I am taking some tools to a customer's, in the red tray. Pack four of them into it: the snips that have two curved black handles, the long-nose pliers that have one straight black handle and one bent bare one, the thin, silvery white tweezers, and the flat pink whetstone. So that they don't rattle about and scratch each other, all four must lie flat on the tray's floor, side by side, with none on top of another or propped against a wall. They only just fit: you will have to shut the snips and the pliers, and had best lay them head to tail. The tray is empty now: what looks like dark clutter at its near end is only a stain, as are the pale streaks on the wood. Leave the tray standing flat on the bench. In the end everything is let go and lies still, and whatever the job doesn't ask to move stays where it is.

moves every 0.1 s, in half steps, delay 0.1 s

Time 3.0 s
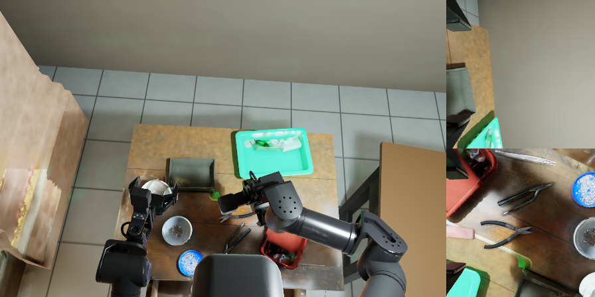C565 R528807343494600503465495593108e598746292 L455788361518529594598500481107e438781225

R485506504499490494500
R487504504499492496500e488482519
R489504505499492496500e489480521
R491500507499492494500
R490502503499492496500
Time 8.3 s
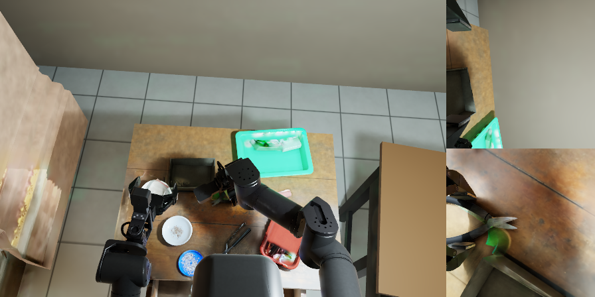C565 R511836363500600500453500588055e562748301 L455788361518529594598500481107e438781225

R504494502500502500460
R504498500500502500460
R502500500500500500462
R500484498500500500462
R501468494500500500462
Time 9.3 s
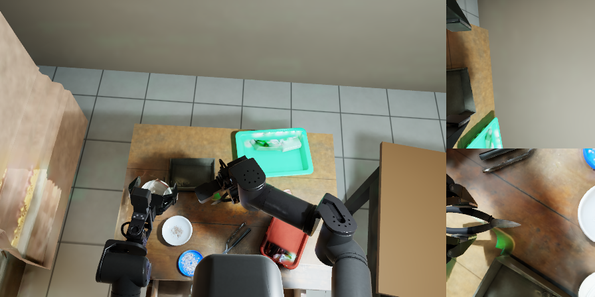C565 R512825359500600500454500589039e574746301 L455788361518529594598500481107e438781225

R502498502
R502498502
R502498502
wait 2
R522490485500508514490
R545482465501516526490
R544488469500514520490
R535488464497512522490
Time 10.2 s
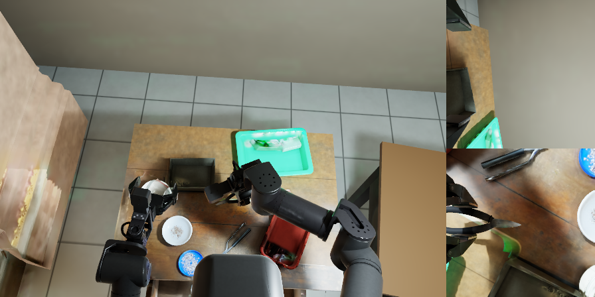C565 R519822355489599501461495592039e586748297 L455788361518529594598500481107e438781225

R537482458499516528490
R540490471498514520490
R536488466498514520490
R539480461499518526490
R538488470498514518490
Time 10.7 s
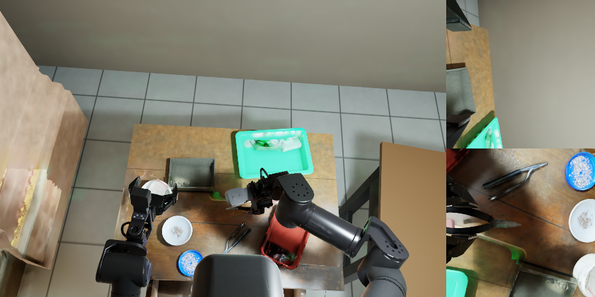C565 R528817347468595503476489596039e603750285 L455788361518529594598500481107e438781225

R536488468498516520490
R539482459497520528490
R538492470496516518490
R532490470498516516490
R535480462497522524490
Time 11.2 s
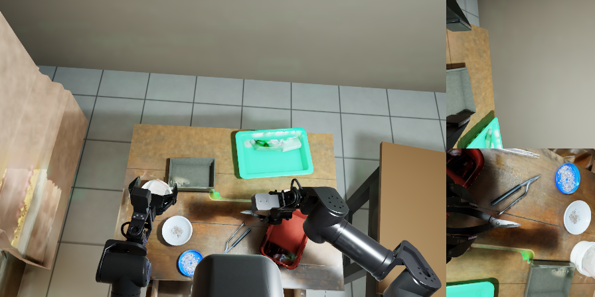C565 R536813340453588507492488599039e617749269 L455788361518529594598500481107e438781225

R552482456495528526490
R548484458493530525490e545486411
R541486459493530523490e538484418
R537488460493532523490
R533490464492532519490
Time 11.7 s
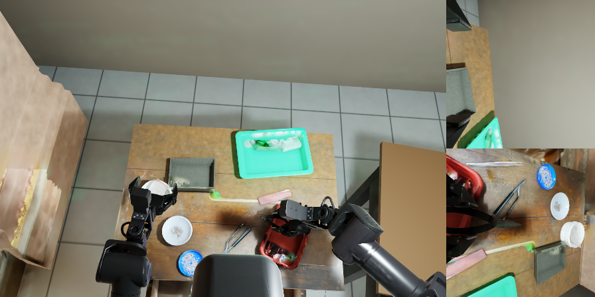C565 R547808330438576518521494598039e627745252 L455788361518529594598500481107e438781225

R528492467490534517490
R520496472488534513490
R515500476489534511490
R508502481489536509490
R506504485487536508490
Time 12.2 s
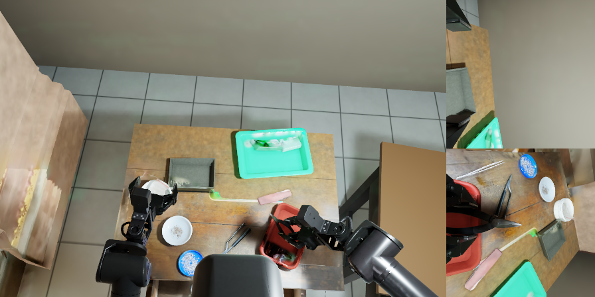C565 R552807325438571533551506586039e632740241 L455788361518529594598500481107e438781225

R498508488485534506490
R497510492483536504490e484534480
R489510495483534504490e476548483
R488510497484534502490
R488512501482534502490
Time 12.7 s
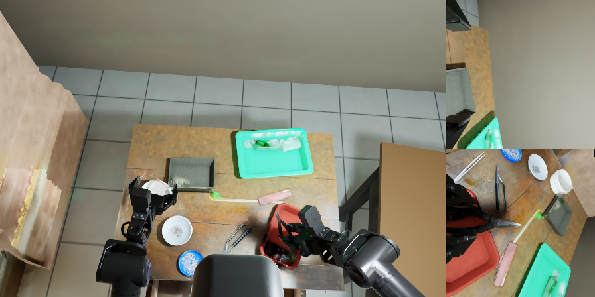C565 R552810323448575541575518563039e628746238 L455788361518529594598500481107e438781225

R486512502480532502490
R489514505480532500490
R491514507478532499490
R491516505476532501490
R493518505476530501490
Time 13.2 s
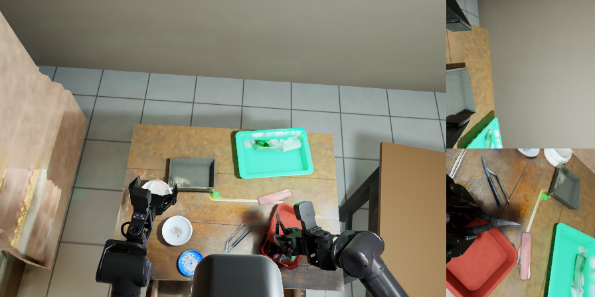C565 R550814323461584538590527535039e619759240 L455788361518529594598500481107e438781225

R496520501474528499490
R496520500472528499490e459536523
R496520500472526499490e465528524
R496522498470526498490
R498520498472524499490
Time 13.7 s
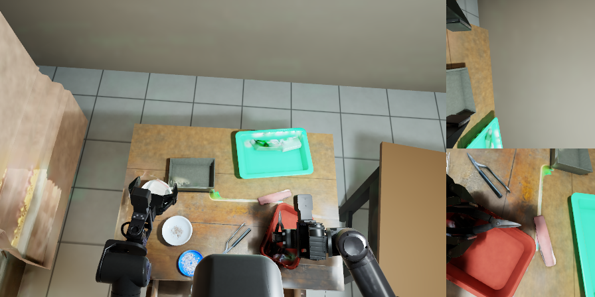C565 R550819323471593524596528504039e610766245 L455788361518529594598500481107e438781225

R499518496476518499490
R500514496480514500490
R500508498490508499490
R500508498490508499490e512488514
R500510496486510498490e516482520
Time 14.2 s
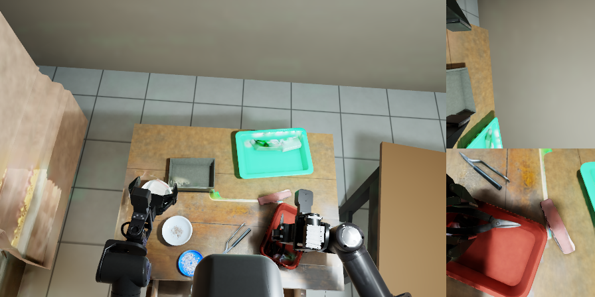C565 R550822322474596514595528489039e608767250 L455788361518529594598500481107e438781225

R507512495482510496490
R505512495482512498490
R502508498490508499490
R498504498e515484510
Re517484508
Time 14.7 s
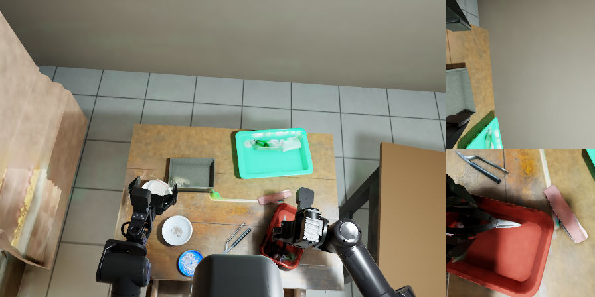C565 R551824321476597506595524479039e610765253 L455788361518529594598500481107e438781225

hold
hold
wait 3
R496522501
R492542503
R490546503
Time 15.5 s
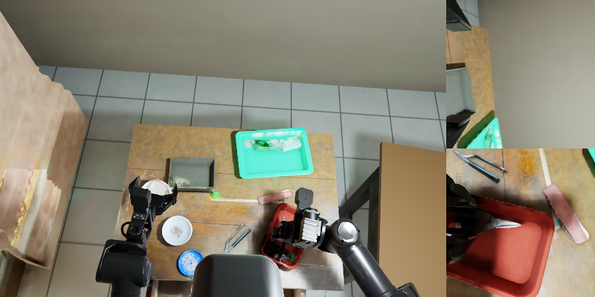C565 R550828322477597506595524479039e611764254 L455788361518529594598500481107e438781225

R492536501e497500512
R494522501e503494510
R502514502
R502508502500498500514
R504504500500500500509
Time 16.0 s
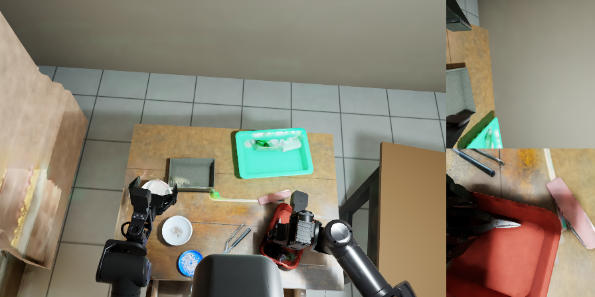C565 R549833322476597505595524480039e609765255 L455788361518529594598500481107e438781225

R502500500500500500508
hold
R496500503500500500481
R491498507500500500481
R489498507500500500487
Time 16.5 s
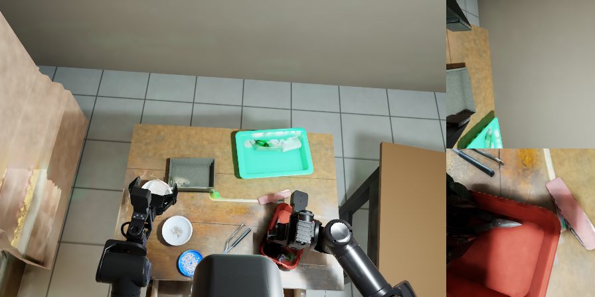C565 R548833322476597505595524480032e610764256 L455788361518529594598500481107e438781225

R494500503
R506468501500498500500e521480511
R516434500500494498500e537464513
R516438514506480499516
R505460523510470499516
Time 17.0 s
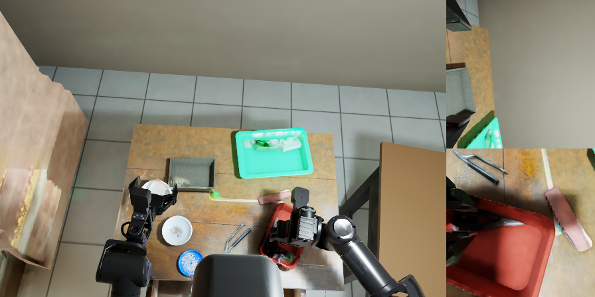C565 R549824323476597505596525487033e612761259 L455788361518529594598500481107e438781225

R503480527514466502511
R501486528518466504500
R501494526518466502500
R499494526518466502500
R497496528518466502500
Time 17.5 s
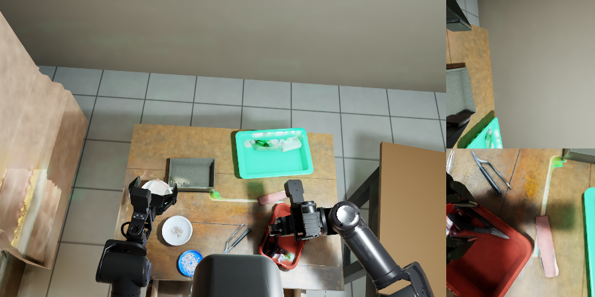C565 R548821328471595510594527521044e613757266 L455788361518529594598500481107e438781225

R496496530518468500500
R497496528516468498500e502478531
R495494528517466496500e508468533
R499496528517464492500
R497498526515462492500
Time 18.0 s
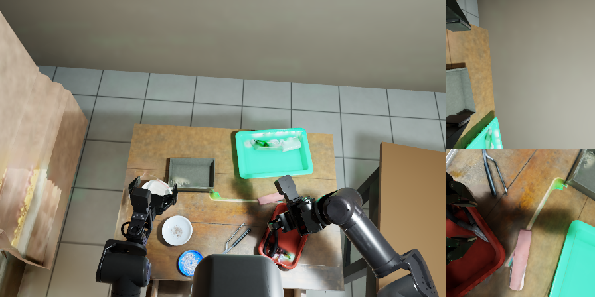C565 R547821335469594515583520552044e613752273 L455788361518529594598500481107e438781225

R495498524513464492500
R495496524511464489500e505456541
R497498524510464487500e502452547
R501496528508464485500
R497498526506464485500
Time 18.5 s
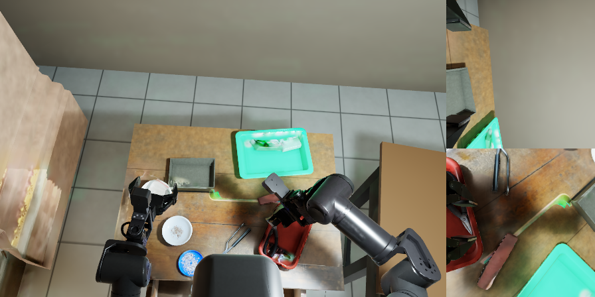C565 R547821341473595513564508577044e612744282 L455788361518529594598500481107e438781225

R495498528506464485500
R497498528502464484500
R499498528500464484500
R499498528500464482500
R501500526498466482500
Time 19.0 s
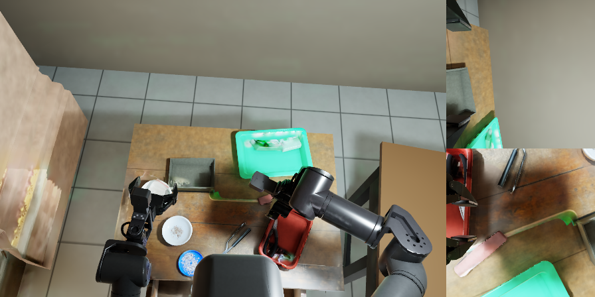C565 R545820347482598506536501593044e606734293 L455788361518529594598500481107e438781225

R499498528496464481500
R501498528496464481500
R501500528496466483500
R503500527496466485500
R503502529499464488500
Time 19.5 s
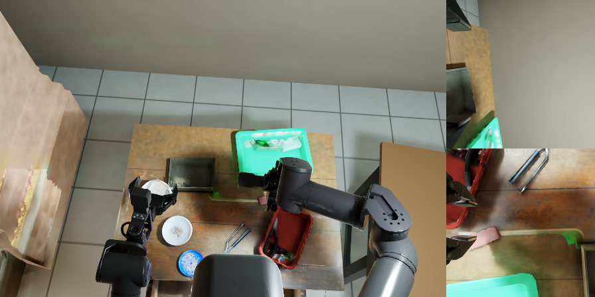C565 R544821352495600497505503600044e597726302 L455788361518529594598500481107e438781225

R502504531503464492500
R503514527505464495500
R503520527505464495500
R502526514502478496500
R503526508500492498500
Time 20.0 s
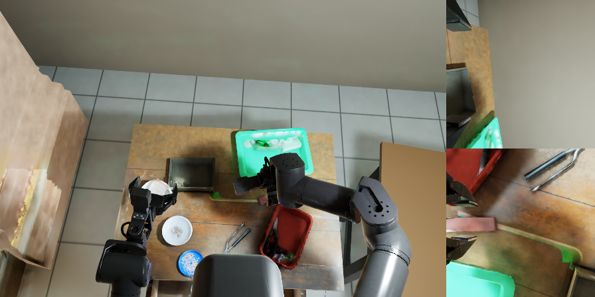C565 R543824358499600500476500597044e593724305 L455788361518529594598500481107e438781225

R502526502
R502522500e497522496
R502518500500498500500e499520496
R500514500
R502512502
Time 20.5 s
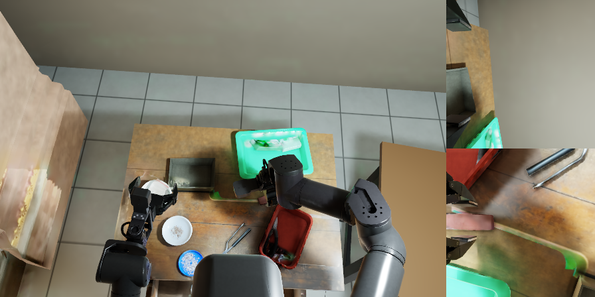C565 R543829359499600499474501597044e591727305 L455788361518529594598500481107e438781225

R500512502
R500512500502498498500
R500510502
R500506500
hold
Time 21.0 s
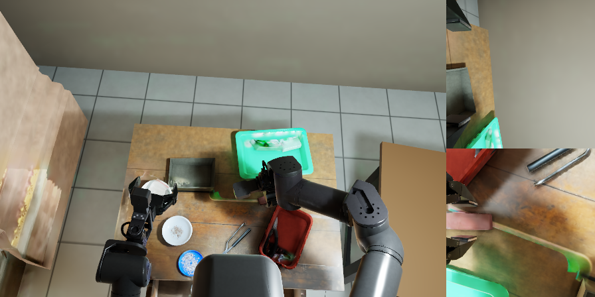C565 R543831359500600500473500596044e590729305 L455788361518529594598500481107e438781225

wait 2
R500510500
R498520500
R496522498
R498518498
R500512498
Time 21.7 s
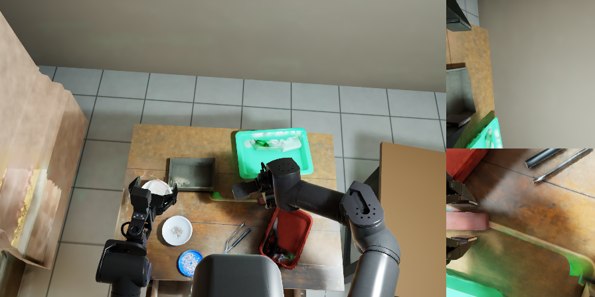C565 R543834359500600500474500596044e589730305 L455788361518529594598500481107e438781225

R500506500
R500502500500500500460
R500502500500500500460
R500502500500500500468
R500500500500500500478
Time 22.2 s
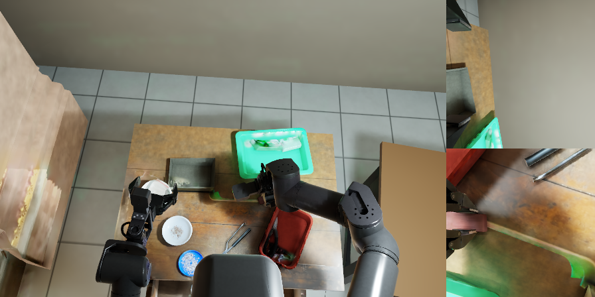C565 R543835359500600500474500596023e589730305 L455788361518529594598500481107e438781225

R500500500500500500478
R500500500500500500478
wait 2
R500484500
R500468500
R500446502
R500434504
R497454506
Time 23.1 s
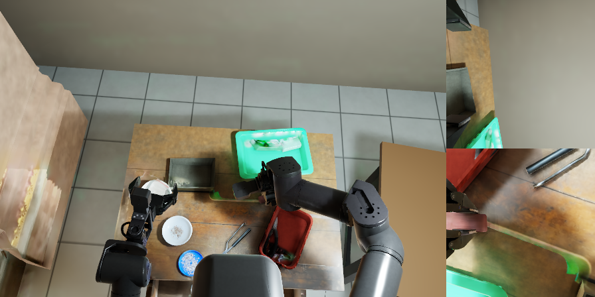C565 R543827358501600500473500596023e591727305 L455788361518529594598500481107e438781225

R499480506
hold
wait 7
R507488473496486498490
R515478447493472495490
R520480438491466493490
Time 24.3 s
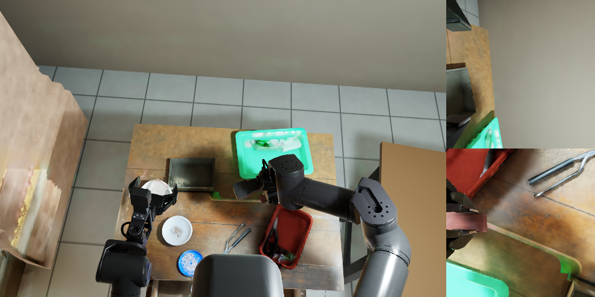C565 R544823353502600498465503594023e595722304 L455788361518529594598500481107e438781225

R522488438493466493490
R520496438493464493490
R520498436491464493490
R520500438491464493490
R522500438491466493490e524494487
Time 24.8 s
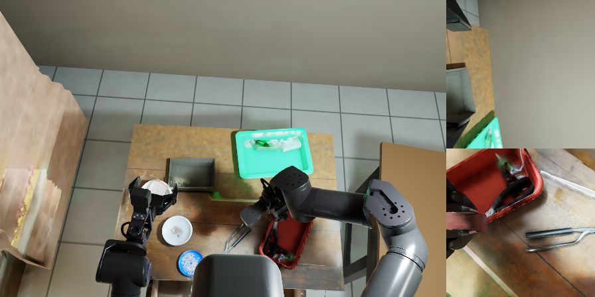C565 R549821338510599492438512578023e601716302 L455788361518529594598500481107e438781225

R522502436491466493490e524498485
R520504432491466493490
R518506436493468493490
R517506446493474495490
R514504455494478497490
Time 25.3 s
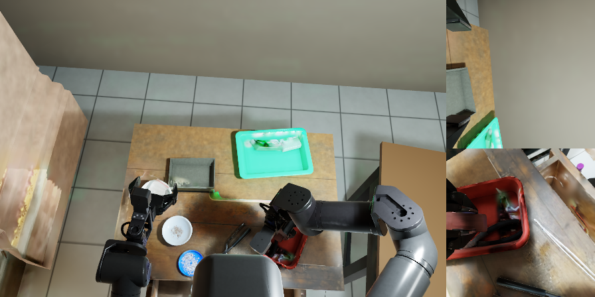C565 R554822322519598489420522556023e605715300 L455788361518529594598500481107e438781225

R509502473496486498490
R507504479496490498490
R506506481498490498490
R505506478498490498490
R504504480498492500490
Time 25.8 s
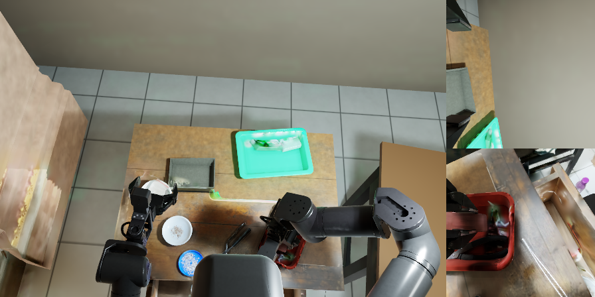C565 R556823316522597489416524548023e606714299 L455788361518529594598500481107e438781225

R504502484498494500490
R503502488
R503502490498496498490
R505502491498494498490
R503504490500494500490e507508495
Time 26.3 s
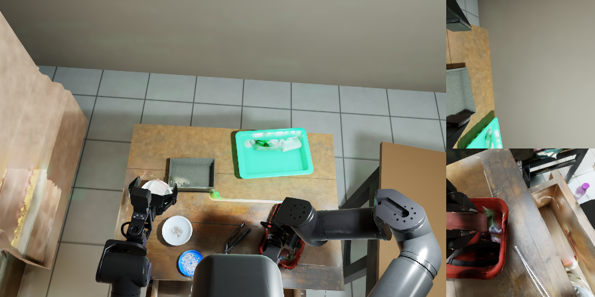C565 R557823314523597488414526544023e607714298 L455788361518529594598500481107e438781225

R501502492e507508495
R499502492
hold
hold
hold
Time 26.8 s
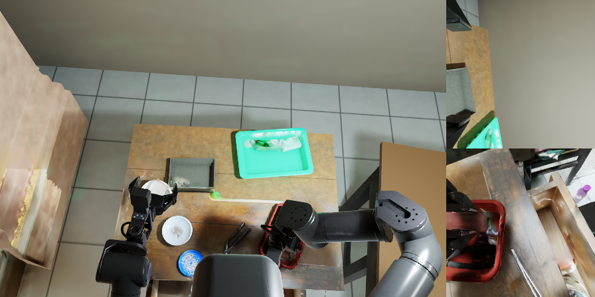C565 R557823312523597489413526543023e608715298 L455788361518529594598500481107e438781225

hold
R504522497
R511544493
R515548490
R511538491
R507524495
R504516497
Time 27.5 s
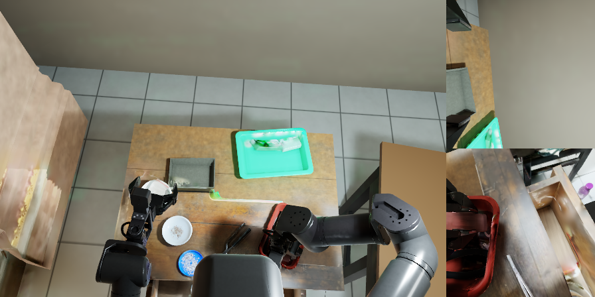C565 R559832311523597489413525543023e607719298 L455788361518529594598500481107e438781225

R502508500498500500514
R498504502498500500511
R498502502500500500509
hold
R513500524
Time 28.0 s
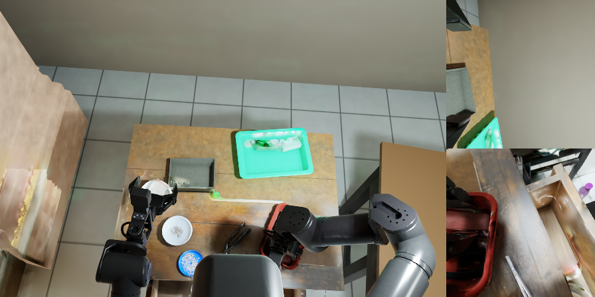C565 R559833311523597489413526543032e607719298 L455788361518529594598500481107e438781225

R524500547
R527500542502502498484
R520500515502502498484
R510500497500500500488e511506491
R506500497e509506493
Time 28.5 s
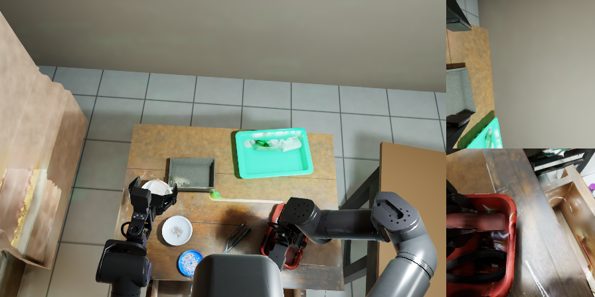C565 R564833317523597489414526543017e607718298 L455788361518529594598500481107e438781225

R492470501
R483438506
R459436519503506504536
R442452525507512509536
R443468519507512509526
